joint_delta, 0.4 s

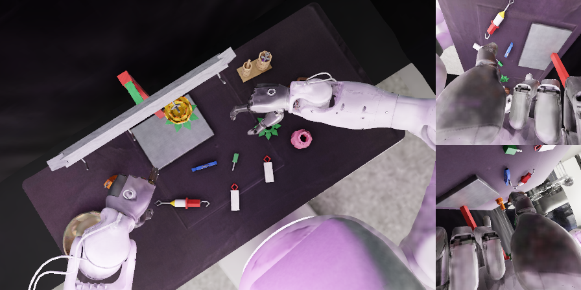R joints 82 -60 -15 92 -84 -12 18, 445 -123 125, -4 63 -77, -96 -24 -15, 54, tips -58 -62 198, -54 -127 199, -27 -77 97, -7 -80 91, 11 -88 81. L joints 132 -63 -36 109 -104 22 19, 433 200 272, 5 9 -99, 80 -61 -2, 79, tips -59 51 196, -60 143 197, -27 77 97, -6 80 92, 12 87 83. Camera 379 24 1045, 6 -5 -100, -58 -81 0

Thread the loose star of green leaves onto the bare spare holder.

R509491489507484500497502i500500500m500500500 L500500500500500500500503t500501500i500500500
